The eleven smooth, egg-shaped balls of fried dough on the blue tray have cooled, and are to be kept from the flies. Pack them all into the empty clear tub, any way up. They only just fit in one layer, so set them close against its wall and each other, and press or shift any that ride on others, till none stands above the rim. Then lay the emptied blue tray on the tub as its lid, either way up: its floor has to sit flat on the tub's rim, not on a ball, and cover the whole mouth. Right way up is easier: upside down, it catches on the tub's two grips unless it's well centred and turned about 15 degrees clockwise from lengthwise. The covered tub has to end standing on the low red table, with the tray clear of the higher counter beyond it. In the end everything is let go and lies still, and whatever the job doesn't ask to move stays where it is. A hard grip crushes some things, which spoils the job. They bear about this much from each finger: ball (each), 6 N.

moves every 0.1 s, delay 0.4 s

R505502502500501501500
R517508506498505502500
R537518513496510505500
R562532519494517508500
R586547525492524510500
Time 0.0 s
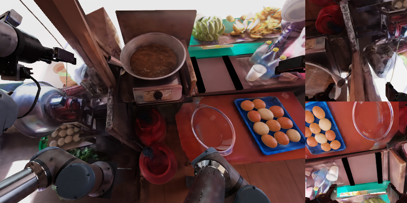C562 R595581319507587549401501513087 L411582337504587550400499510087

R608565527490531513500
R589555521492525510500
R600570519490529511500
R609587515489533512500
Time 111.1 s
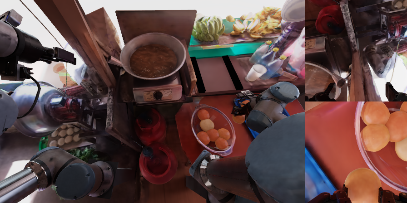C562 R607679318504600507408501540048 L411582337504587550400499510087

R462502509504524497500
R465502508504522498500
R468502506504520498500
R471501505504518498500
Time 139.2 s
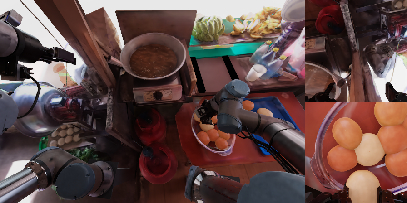C562 R555681319482598502488499401045 L411582337504587550400499510087

R584415530495541495500
R593399521495546494500
R576416514496538495500
R584401505496543494500
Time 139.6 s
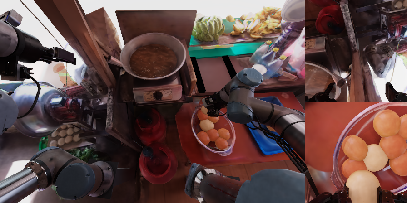C562 R567670327486599502467498406045 L411582337504587550400499510087

R584391493496547494500
R567411491497537495500
R566404482497540495500
R559407475497538495500
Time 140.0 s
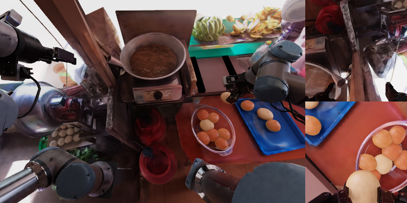C562 R587649334491600502437496422045 L411582337504587550400499510087

R552411472497536495500
R541427474498530496500
R527449480499521497500
R516469487499512498500
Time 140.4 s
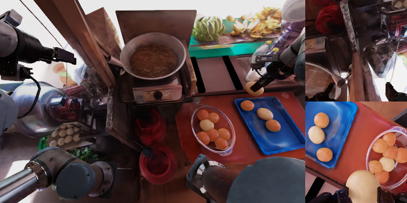C562 R605627332496600501415497448045 L411582337504587550400499510087

R509483493500507499500
R505491496500503499500
R503495498
R502497499
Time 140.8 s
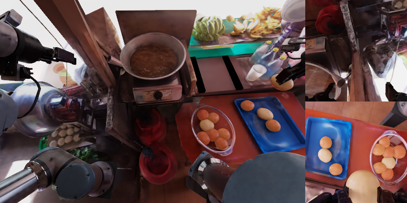C562 R615609327499600500404499472045 L411582337504587550400499510087

R501498499
hold
hold
hold
